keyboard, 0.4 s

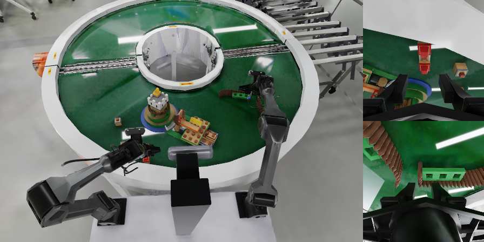R 404 834 770, 8 87 48, -99 0 16, 30. L -156 797 385, -1 91 41, -100 3 -9, 50. Camera 920, 1 82 57, 100 -1 0

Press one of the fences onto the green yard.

R> d2 f5 w2
